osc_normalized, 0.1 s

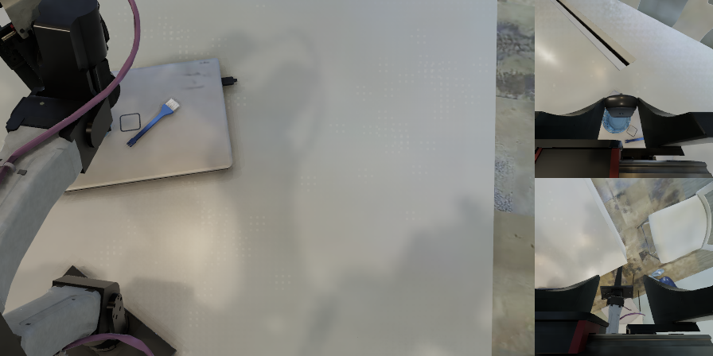R 268 -276 319, 48 -1 -87, -2 -100 0, 87. L 247 494 226, 23 94 -26, 97 -23 2, 63. Camera 74 -11 811, 30 22 -93, 59 -80 0

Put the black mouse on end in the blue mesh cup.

[0.000, 0.000, 0.000, 0.000, 0.000, 0.000, -1.00, -0.005, 0.015, -0.009, 0.017, -0.002, 0.006, 0.48]
